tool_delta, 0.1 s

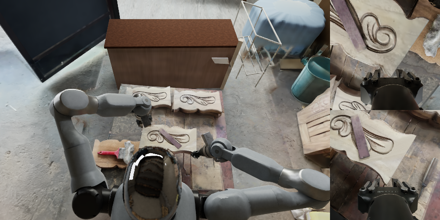R 199 1125 442, -25 93 28, 89 10 44, 34. L -91 1122 621, 4 99 16, -92 10 -38, 44. Camera 1235, 2 83 55, 100 -3 0

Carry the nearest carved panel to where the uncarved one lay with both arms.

R472523486501503500466 L545462503502502501456
